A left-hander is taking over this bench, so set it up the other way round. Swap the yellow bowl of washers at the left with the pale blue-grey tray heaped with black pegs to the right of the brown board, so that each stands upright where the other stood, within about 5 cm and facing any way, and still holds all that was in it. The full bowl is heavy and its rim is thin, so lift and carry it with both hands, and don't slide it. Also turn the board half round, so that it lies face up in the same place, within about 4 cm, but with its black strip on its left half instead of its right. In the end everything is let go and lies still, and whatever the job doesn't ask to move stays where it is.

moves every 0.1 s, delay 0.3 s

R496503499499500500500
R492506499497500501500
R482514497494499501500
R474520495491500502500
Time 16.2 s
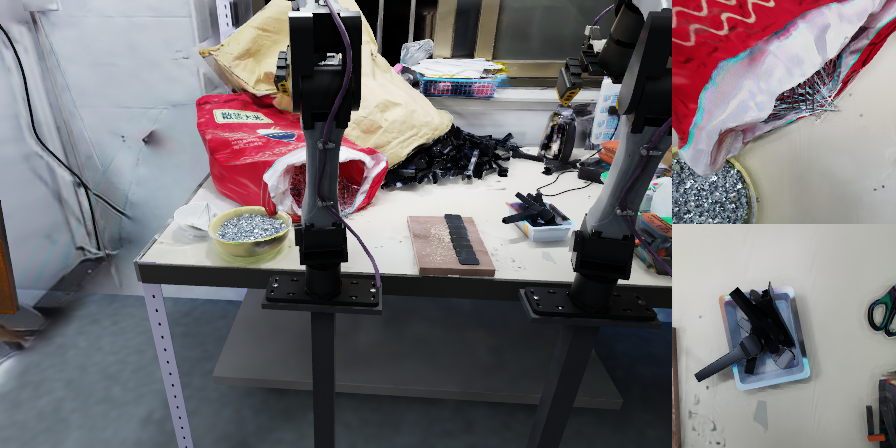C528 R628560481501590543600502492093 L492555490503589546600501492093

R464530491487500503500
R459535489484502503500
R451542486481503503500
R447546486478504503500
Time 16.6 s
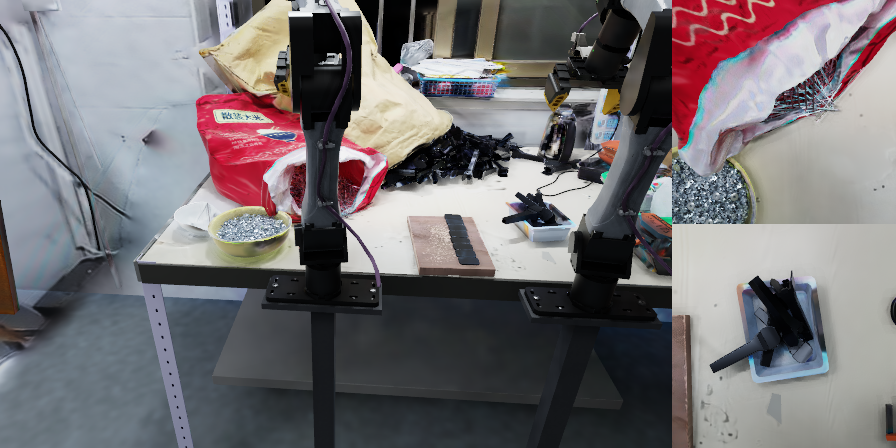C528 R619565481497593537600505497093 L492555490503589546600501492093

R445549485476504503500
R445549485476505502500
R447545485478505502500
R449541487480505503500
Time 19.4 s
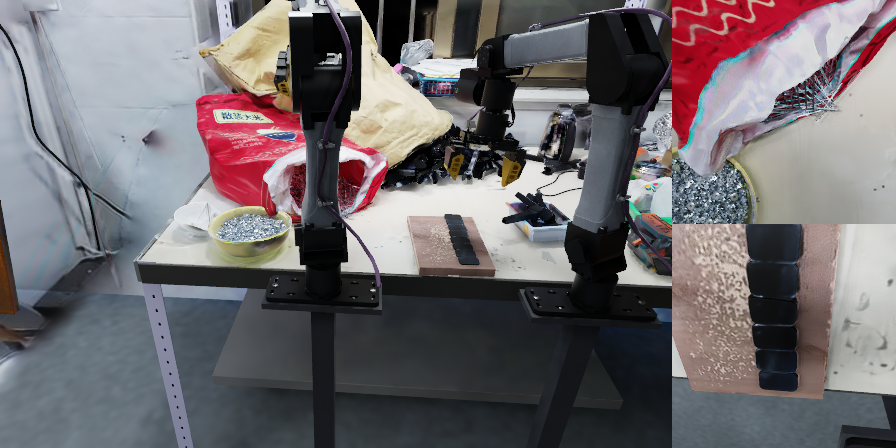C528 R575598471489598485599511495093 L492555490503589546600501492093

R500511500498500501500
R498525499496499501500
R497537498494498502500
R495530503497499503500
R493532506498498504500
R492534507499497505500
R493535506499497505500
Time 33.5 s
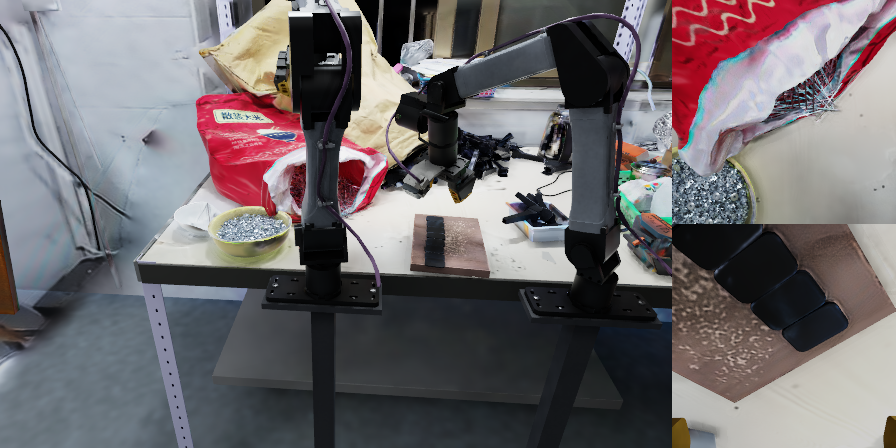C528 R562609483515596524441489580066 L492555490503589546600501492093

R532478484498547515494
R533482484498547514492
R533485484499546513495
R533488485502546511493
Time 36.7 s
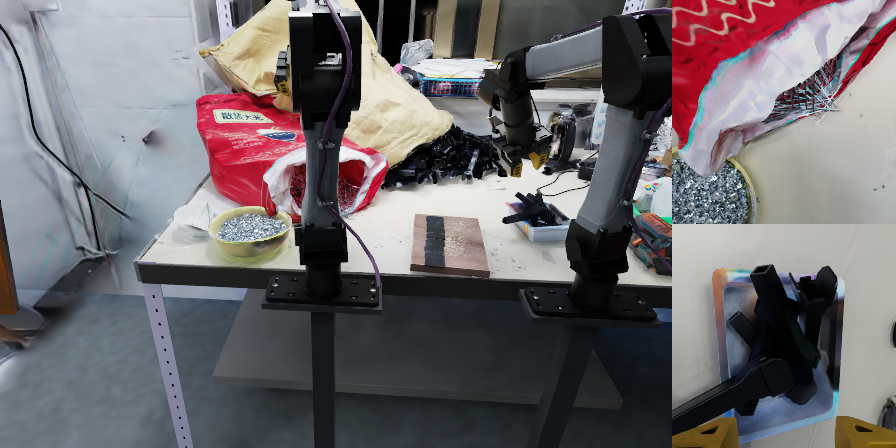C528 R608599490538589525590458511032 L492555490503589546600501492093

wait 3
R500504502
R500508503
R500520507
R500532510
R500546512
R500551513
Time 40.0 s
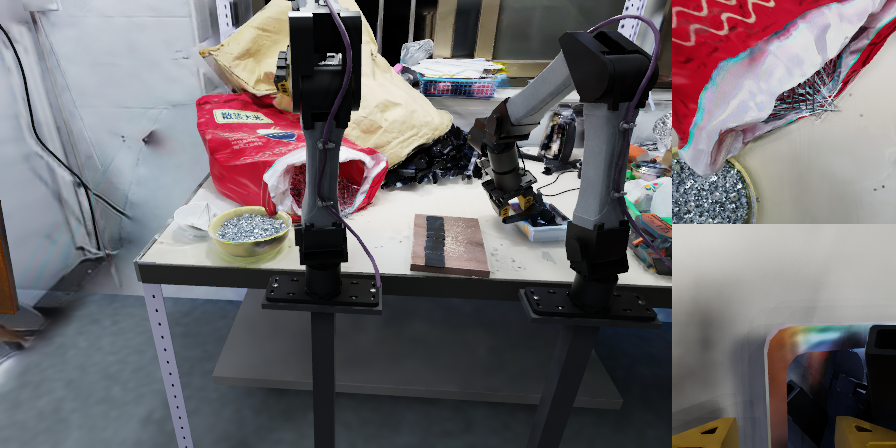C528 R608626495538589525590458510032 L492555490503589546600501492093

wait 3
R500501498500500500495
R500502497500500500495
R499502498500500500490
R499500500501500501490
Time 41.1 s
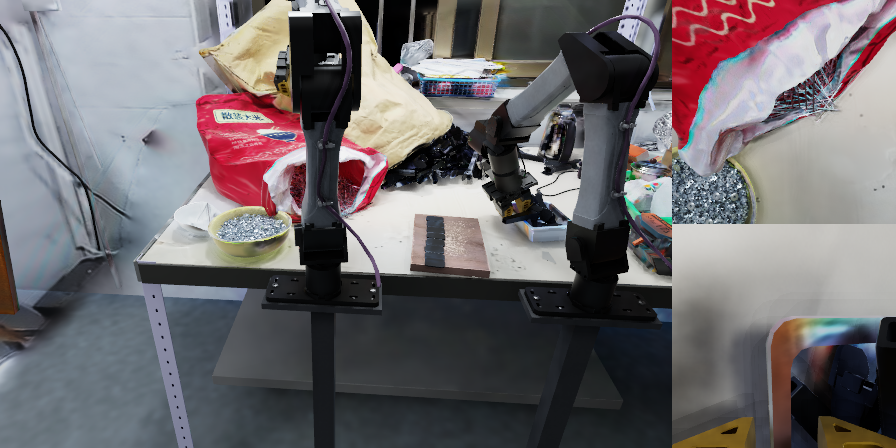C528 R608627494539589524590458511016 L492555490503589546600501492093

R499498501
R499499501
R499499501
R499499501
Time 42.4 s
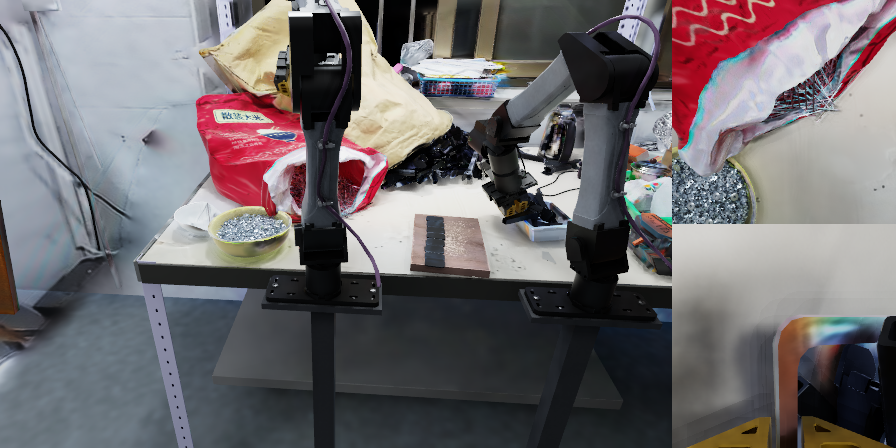C528 R608627495538589524590458511006 L492555490503589546600501492093

R500462502501500500505
R500466500
R501473498
R502482495
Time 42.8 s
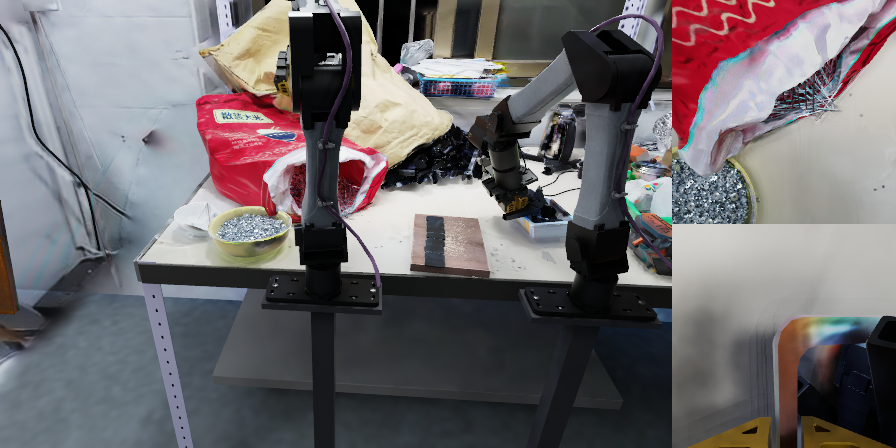C528 R607622495537589526591459510006 L492555490503589546600501492093

R502486495
R502487497
R501487499
R501487499
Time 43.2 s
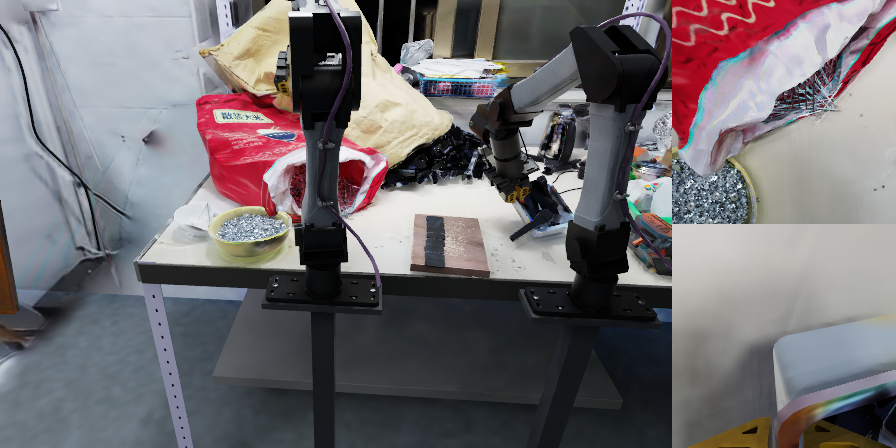C528 R607619495538589525591459510006 L492555490503589546600501492093

R501487500
R501488500
R501492500
R501497499
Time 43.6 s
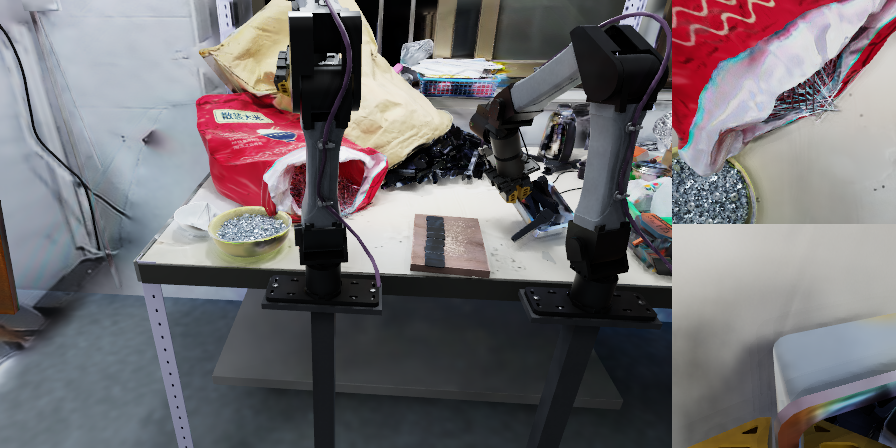C528 R607617495538589524591459511006 L492555490503589546600501492093

hold
hold
hold
hold
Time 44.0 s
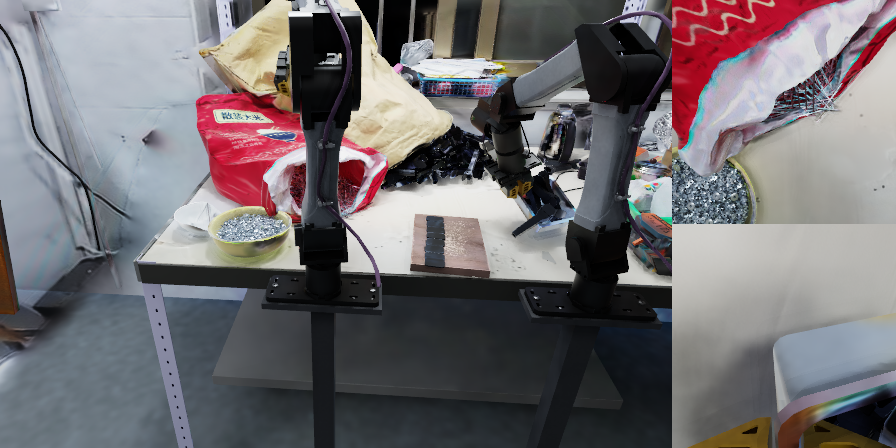C528 R607615495538589525591459511006 L492555490503589546600501492093

hold
R498500504
R495500507
R488500514
R482504519499499499500
R476509524498499499500
R473512526497499498500
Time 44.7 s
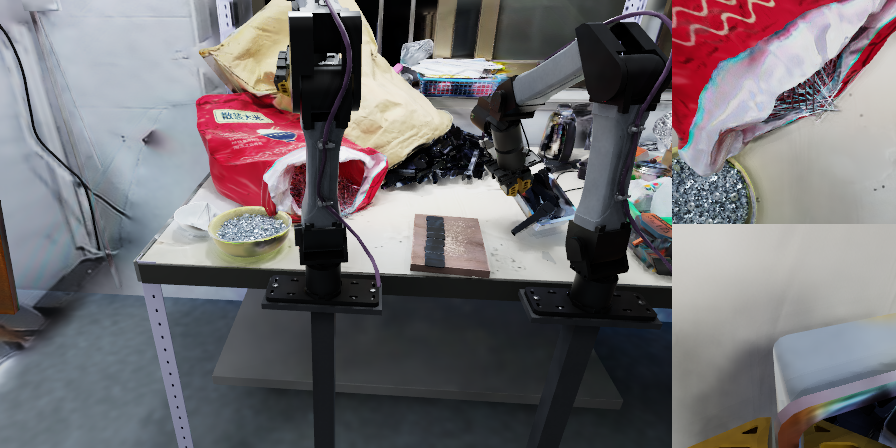C528 R606613497537589527591459510006 L492555490503589546600501492093

R480512519497500498500
R479512520497501498500
R479512521496501498500
R477513523496501498500
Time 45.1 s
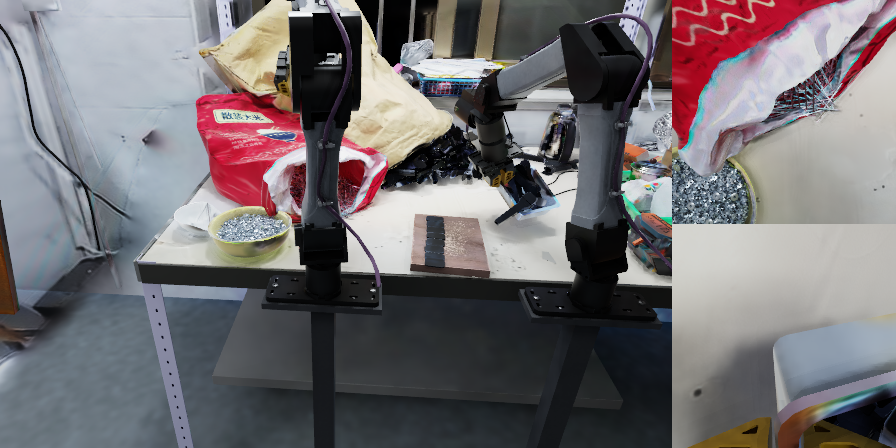C528 R597612507535589530591460513006 L492555490503589546600501492093

R475516524496500497500
R475518523496500497500
R478519521496500497500
R478522521496501497500
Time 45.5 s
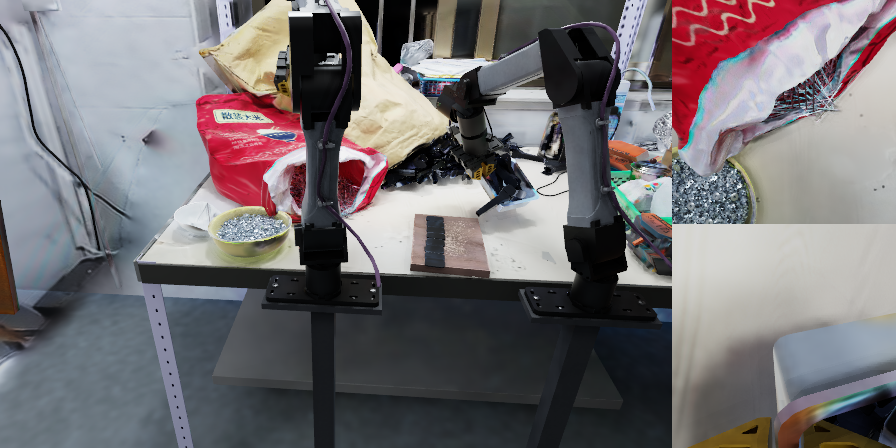C528 R589611516534589530591460514006 L492555490503589546600501492093

R480524519495501497500
R484523514496501497500
R488527509495501496500
R491529505495501496500
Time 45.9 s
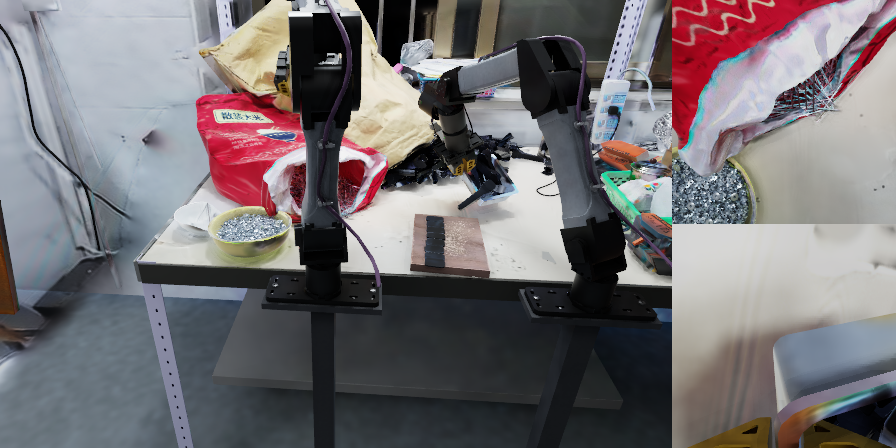C528 R580613526533589532591461516006 L492555490503589546600501492093

R491529506496501496500
R494531503496501496500
R496530501496502496500
R498528500497502497500
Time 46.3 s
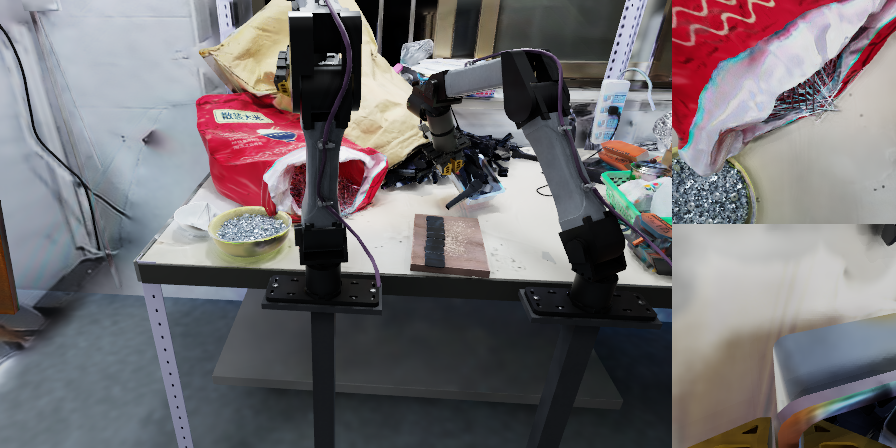C528 R576616531533589531590461517006 L492555490503589546600501492093

R499526500497502497500
R499529499497502497500
R499531499497502497500
R500533499497502498500
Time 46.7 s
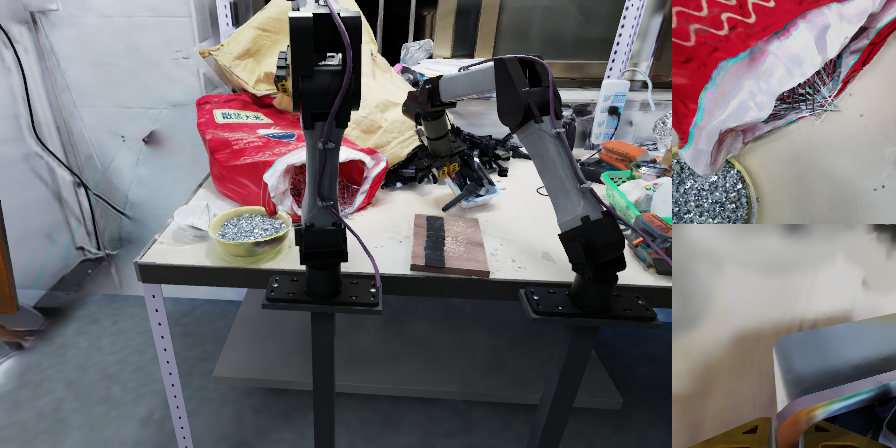C528 R575618531533589530590460518006 L492555490503589546600501492093

R500535499497502498500
R500536498497502498500
R500536498497502498500
R500536498497502498500
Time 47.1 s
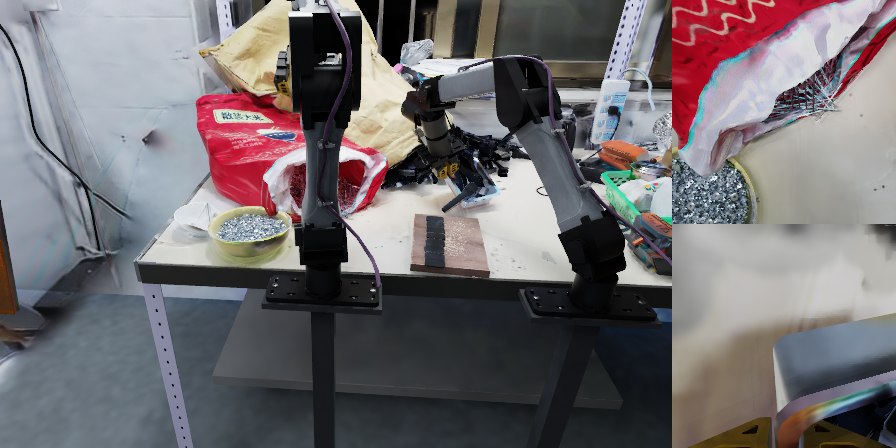C528 R575618531534589531590459518006 L492555490503589546600501492093

R500536498497502498500
R500536498497502498500
R500535498496502499500
R501535498496502499500
R500535498496502500500
R500535498496502500500
R500535498496502500500
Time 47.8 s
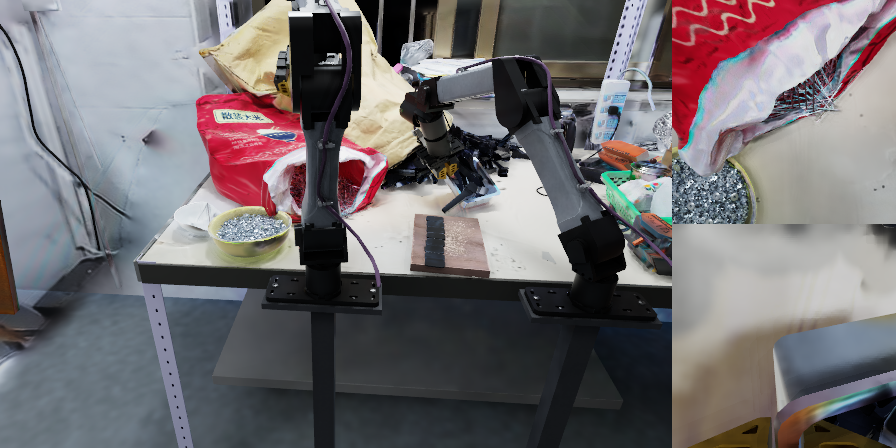C528 R574618531535588531589458518006 L492555490503589546600501492093

R499524497496502500514 L498501499
R499514497496502500500 L496503498500499499500
R499505496496502500505 L492507496499499498500
R498492498498502501500 L488510493499498497500
R497493497497502501512 L484513490499498496492
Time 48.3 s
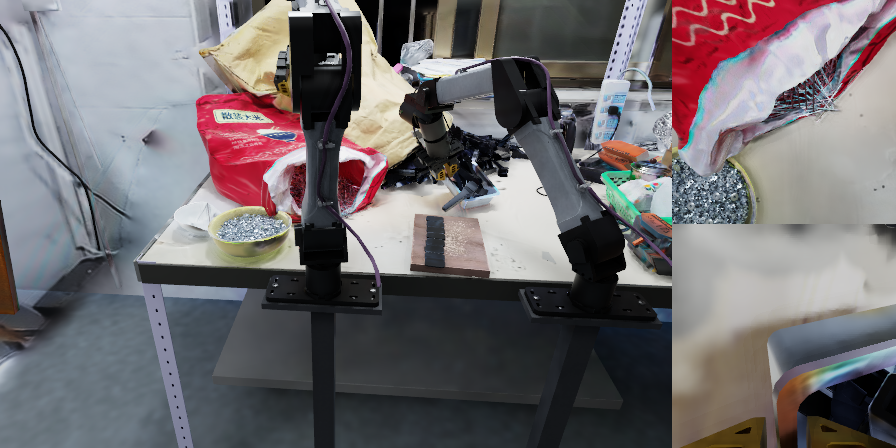C528 R574620531536588530589457518019 L492555490503589546600501492093

R498500494496502500514 L482513488500498495492
R499503491495502499508 L479514487501498494490
R499505490495501499500 L478515486501499493494
R494498488495501500500 L478517486501500493492
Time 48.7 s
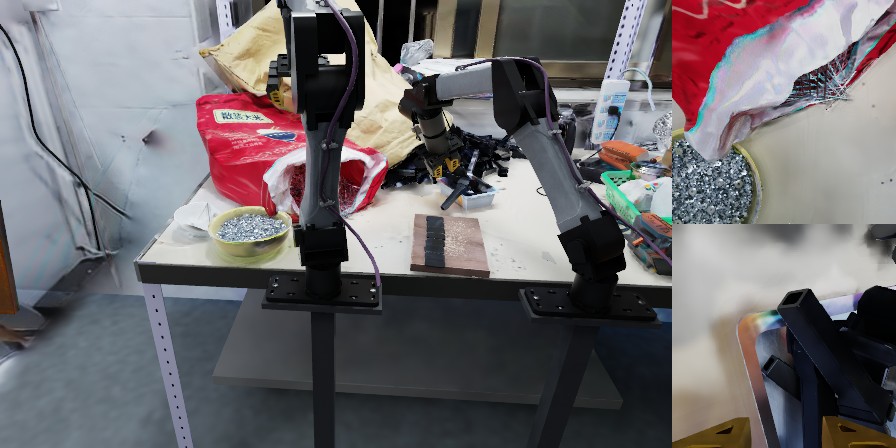C528 R574615533535588532589458516029 L485561487503591542600498499086

R489491486496501501500 L479517487502500492494
R476484479496502505500 L479517487502500493491
R467483472496502508500 L479517487502500493494
R455484462496504513500 L479518488502501493492
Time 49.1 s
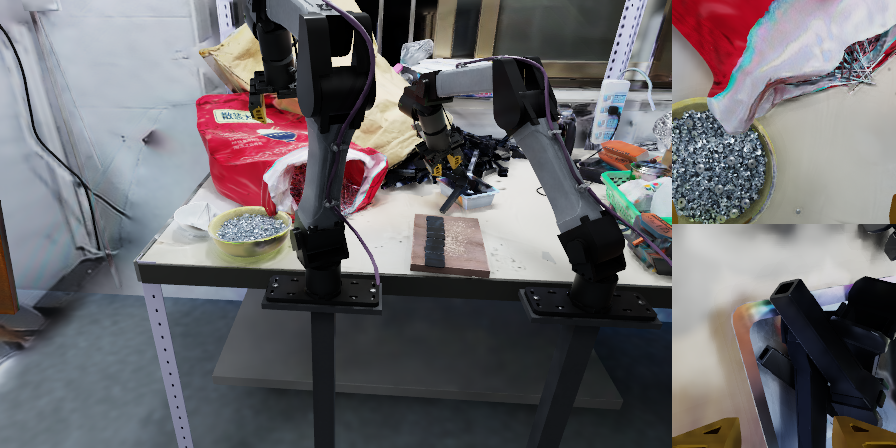C528 R573613532536588531589458516030 L475567481505592539599491507075

R448483456496505516500 L478520488501501492494
R443479454497506519500 L477522489500501491492
R441474453498507521500 L477524490500500491494
R441475453498507522500 L477524489500500491492
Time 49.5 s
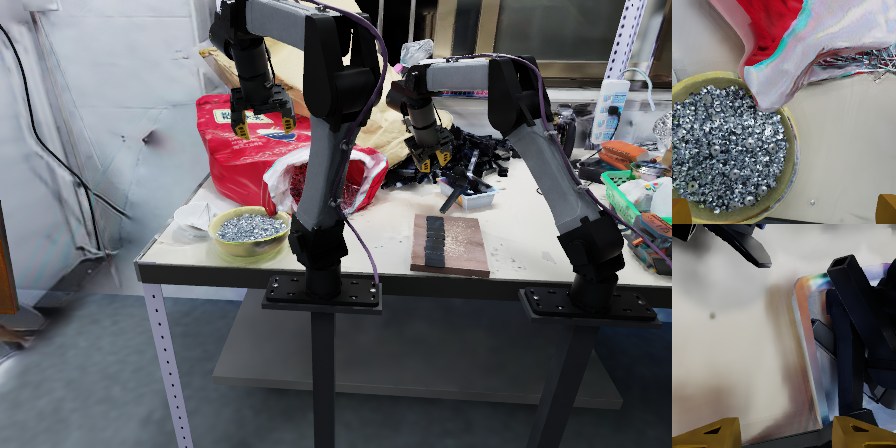C528 R561611524530591529592465517030 L466573476508592538598486514064

R441478454498508522500 L478523489500500491494
R441482454497508522500 L477523488500499490492
R440486454497508521500 L477524488500499490494
R439488455497508521500 L477524487500499490492
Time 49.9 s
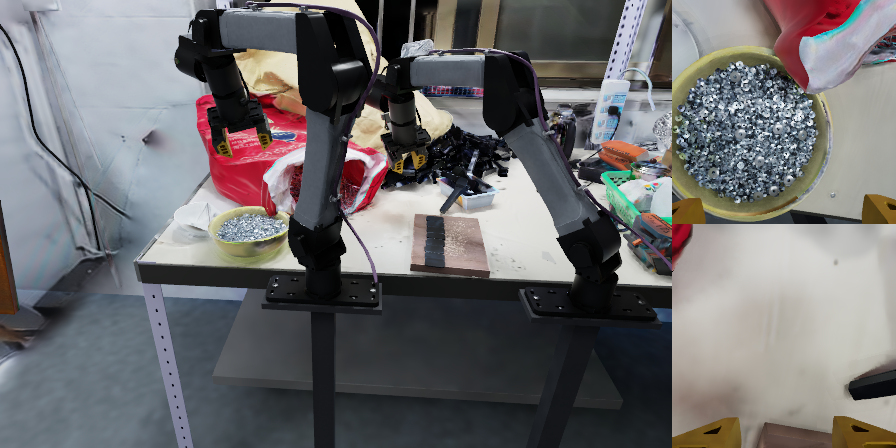C528 R541606512514595529597481514030 L456580471512593536596480520054

R438487456498508522500 L477523488500498490494
R436485458499508523500 L479521489501498491492
R435483460499508524500 L480517491501498492495
R435483461499508524500 L482511493502499494495
